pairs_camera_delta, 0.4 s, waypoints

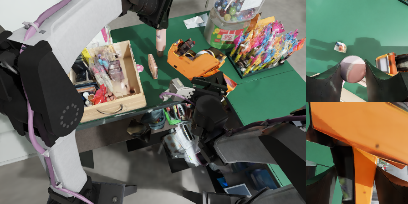R 200 -71 531, 19 -83 53, 13 -51 -85, 58. L 31 -262 529, 59 -25 77, 72 60 -35, 32. Camera 571, -3 -45 -89

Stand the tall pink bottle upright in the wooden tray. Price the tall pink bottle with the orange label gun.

R: position x=-19 y=-18 z=+9 rotation rx=+0.4 ry=-0.2 rz=+0.5 grip=-42 | L: grip=-15
